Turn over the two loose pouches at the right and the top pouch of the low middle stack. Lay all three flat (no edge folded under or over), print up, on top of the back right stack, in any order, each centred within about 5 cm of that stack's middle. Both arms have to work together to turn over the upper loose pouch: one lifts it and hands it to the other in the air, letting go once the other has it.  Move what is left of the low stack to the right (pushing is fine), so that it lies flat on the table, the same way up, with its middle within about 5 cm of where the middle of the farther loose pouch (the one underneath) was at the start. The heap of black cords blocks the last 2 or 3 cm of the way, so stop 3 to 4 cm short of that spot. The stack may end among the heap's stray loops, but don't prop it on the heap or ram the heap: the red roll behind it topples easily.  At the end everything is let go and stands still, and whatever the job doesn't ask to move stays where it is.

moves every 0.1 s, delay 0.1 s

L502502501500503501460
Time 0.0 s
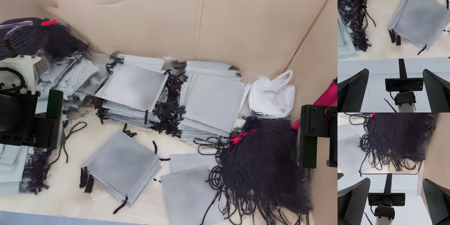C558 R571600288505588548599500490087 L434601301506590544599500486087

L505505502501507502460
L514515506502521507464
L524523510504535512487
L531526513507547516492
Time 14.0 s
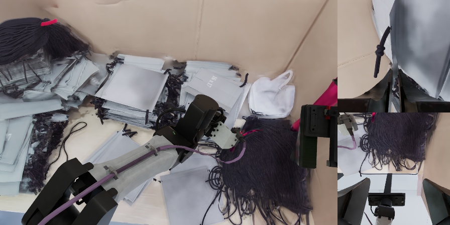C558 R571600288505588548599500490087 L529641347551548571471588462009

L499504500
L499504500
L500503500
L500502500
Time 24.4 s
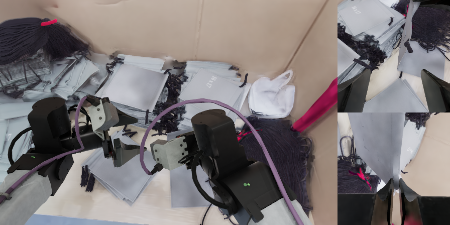C558 R522621318479563575483422560009 L485625314593517532532500405081

R493423526535495509492 L530479522505498488500
R493440512525496507492 L512478515505496492500
R495451506519498505492 L506483511504497495500
R498459503515499505492 L504490508502497497500
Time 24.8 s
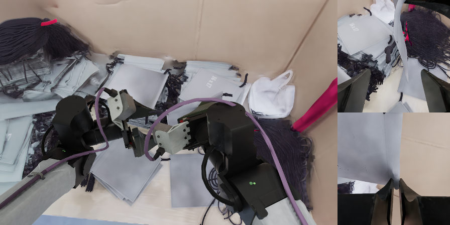C558 R521610326473543586485410540009 L494623319595507531531498405081

R499463501513499504492 L504494507
R499465501512500504492 L504496506
R500466501512500504492 L504497506
R500468501511500504492 L503497505
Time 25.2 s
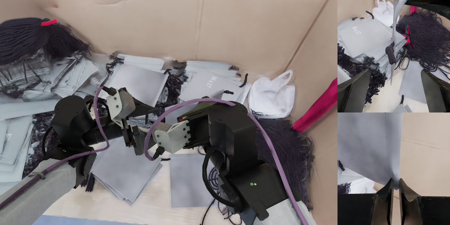C558 R521607327471539587486408537009 L495621320595505532532499405081

R500476501509500503492 L502497505
R500486502505500502492 L501496503
R499494502 L501496502
L501496502
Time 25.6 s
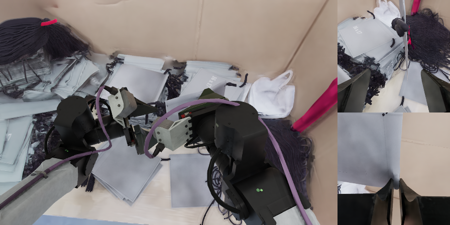C558 R520600327470531590489405528009 L495622321594505533533498406081

L500496501
L500497501
hold
hold
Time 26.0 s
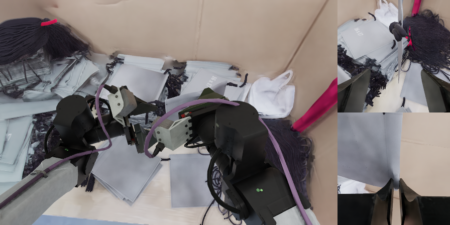C558 R520600327470530591489405528009 L495621321594504533534499406081

hold
hold
L502501499
L505500498
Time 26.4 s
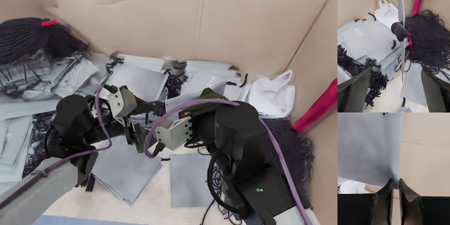C558 R520600327470530591489405528009 L495621321594504533534499406081

L516500499
L526500500
L535500506500500501500
L538501511
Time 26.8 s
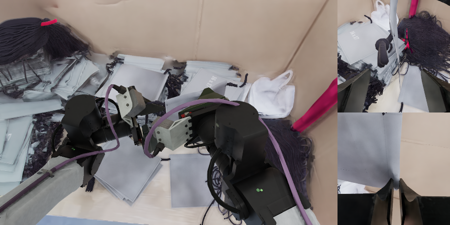C558 R520600327470530591489405528009 L501620320595504531531499405081

L528501512
R500502500 L516503510499497500500
R500503500 L505504507498497500460
R500503500 L500502506499497500460
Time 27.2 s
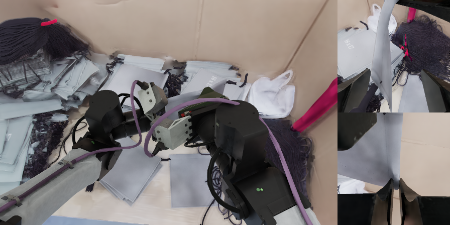C558 R520599327470530591489405528009 L511620323595505530530500405074

R500503500 L500501503499498500460
R501502500 L500500502500499500460
L500500501500499500463
L500500501500499500484
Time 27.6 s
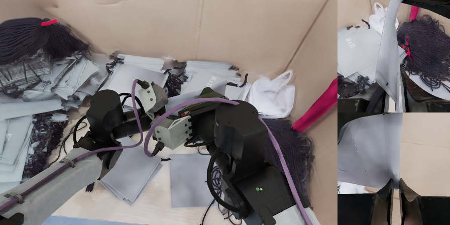C558 R520600327470530591489405528009 L511621324595505532532500405010

L500500501500500500495
L501500500500500500495
L501500500500500500495
hold
